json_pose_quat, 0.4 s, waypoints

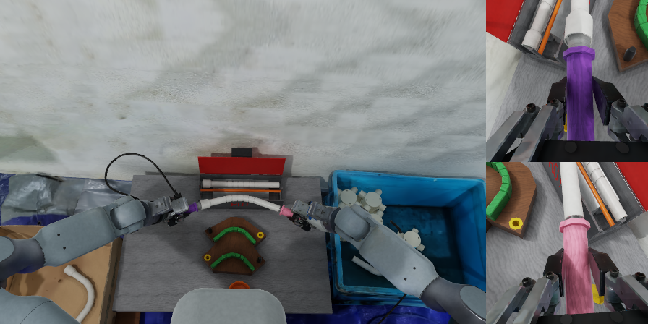R 511 -195 280, 41 45 -79, 89 -38 24, 26. L 518 151 284, 40 -44 -80, -90 -35 -26, 26. Camera -16 -6 1555, 49 -2 -87, 0 -100 2
{"right": {"position": [0.511, -0.195, 0.280], "rotation": [0.067, -0.770, -0.551, -0.314], "gripper": 0.026}, "left": {"position": [0.518, 0.151, 0.284], "rotation": [0.061, 0.761, -0.568, 0.309], "gripper": 0.026}}

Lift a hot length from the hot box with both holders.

{"right": {"position": [0.405, -0.152, 0.274], "rotation": [0.014, -0.856, -0.408, -0.318], "gripper": 0.000}, "left": {"position": [0.415, 0.125, 0.275], "rotation": [0.016, 0.846, -0.433, 0.311], "gripper": 0.000}}
